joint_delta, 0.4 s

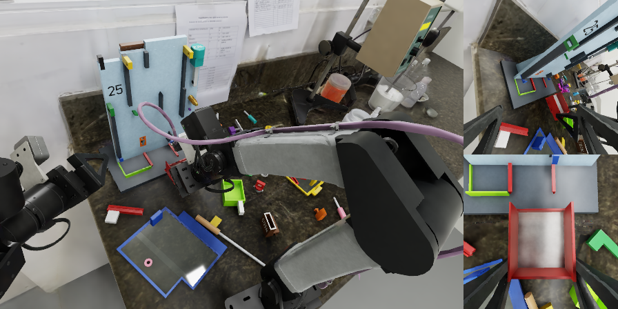R joints 15 83 38 -18 3 2, 308 -159 68, 46 6 -88, 19 -98 3, 68. L joints -21 78 21 35 17 -43, 327 53 151, 73 -59 -34, -21 -67 72, 90. Camera -34 6 597, 54 -41 -74, -41 -89 20

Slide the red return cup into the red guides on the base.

R502559512577473482459
